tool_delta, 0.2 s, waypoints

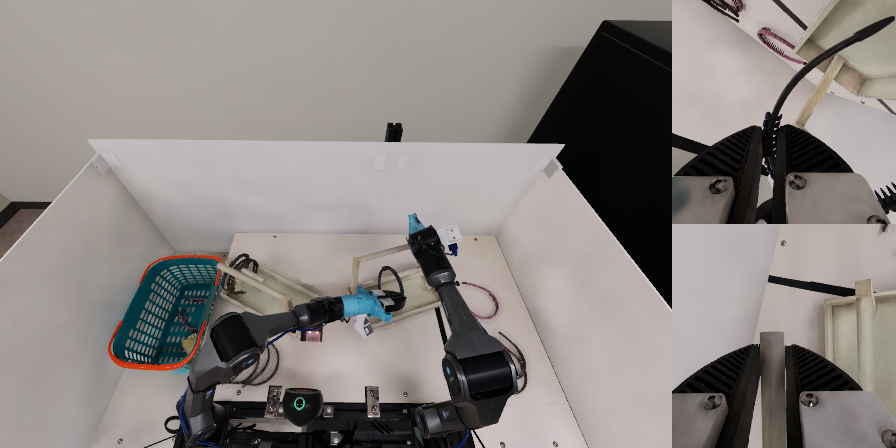R 258 683 488, 25 79 56, 27 50 -82, 17. L 197 775 351, 92 29 26, -38 52 77, 10. Camera 923, 1 77 64, 100 -1 0

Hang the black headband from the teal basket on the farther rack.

R500500500500500500483 L499498512508498496490
